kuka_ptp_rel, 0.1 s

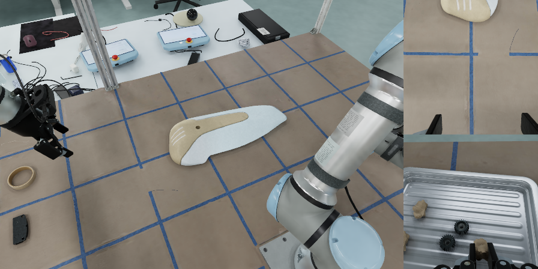R joints 17 -57 124 -198 -100 13, 263 -948 43, 1 -66 -75, -100 -1 0, 17. L joints -88 -98 -100 -72 68 92, 541 164 237, 0 -39 -92, -100 -1 0, 89. Camera -3 1 828, 56 -26 -79, -41 -91 0

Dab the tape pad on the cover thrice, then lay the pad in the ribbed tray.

R: PTP_REL {A1 0.04, A2 0.21, A3 -0.05, A4 -0.13, A5 -0.02, A6 0.03}
R: GRIP(0.0)
